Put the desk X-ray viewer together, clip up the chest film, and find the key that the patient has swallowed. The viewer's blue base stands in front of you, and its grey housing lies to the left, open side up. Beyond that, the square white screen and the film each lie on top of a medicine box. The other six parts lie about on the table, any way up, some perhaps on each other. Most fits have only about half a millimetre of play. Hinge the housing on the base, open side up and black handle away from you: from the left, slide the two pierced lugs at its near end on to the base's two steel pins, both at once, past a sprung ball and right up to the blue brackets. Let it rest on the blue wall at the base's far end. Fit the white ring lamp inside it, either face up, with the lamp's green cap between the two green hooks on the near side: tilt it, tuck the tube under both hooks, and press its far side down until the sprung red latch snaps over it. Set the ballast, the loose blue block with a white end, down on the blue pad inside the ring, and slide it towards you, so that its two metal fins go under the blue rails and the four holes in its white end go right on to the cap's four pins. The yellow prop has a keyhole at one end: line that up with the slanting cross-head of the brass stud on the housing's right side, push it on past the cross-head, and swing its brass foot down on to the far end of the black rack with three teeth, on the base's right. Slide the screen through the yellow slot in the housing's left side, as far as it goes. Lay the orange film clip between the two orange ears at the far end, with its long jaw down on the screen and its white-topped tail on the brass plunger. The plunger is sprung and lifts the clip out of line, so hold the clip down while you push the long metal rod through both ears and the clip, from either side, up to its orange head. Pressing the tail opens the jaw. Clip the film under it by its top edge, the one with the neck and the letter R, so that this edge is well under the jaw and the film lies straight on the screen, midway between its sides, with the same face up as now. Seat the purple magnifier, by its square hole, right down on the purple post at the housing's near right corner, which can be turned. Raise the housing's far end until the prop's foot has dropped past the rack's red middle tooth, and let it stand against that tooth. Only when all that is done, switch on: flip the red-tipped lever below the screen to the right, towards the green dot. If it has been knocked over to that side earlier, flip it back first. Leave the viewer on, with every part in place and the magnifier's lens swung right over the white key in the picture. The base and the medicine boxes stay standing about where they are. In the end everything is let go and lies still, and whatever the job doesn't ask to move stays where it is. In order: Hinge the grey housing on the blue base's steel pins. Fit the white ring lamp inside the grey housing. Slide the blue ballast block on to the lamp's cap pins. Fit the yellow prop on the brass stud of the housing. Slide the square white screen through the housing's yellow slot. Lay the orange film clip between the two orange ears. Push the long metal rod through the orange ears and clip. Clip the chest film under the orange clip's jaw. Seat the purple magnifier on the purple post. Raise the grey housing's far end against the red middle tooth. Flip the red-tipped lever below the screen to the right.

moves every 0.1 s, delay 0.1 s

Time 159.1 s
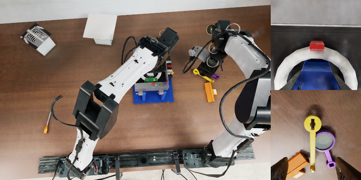C572 R578683333505600503561495579055 L515675332500596526600499504037

L496496503
L496495503
L496495503
L496495503
L497492506
L498490510
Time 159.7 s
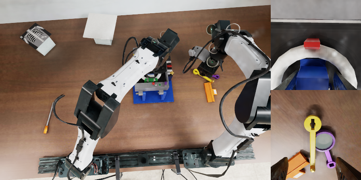C572 R578683333505600503561495579055 L515676331500597525600499504041

L499487514
L497487515
L497485519503500500500
L498482522504500499500
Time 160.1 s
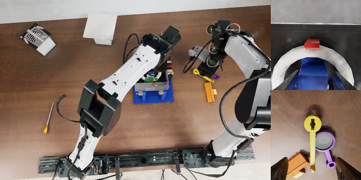C572 R578683333505600503561495579055 L515674332498597523600501504041

L498485520505500498500
L498489515504500498500
L497494510
L496495508
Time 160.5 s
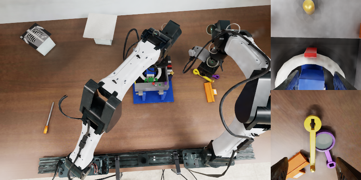C572 R578683333505600503561495579055 L516671335499597525600500504041

L496497507
L495497507
L496497507
L497498505
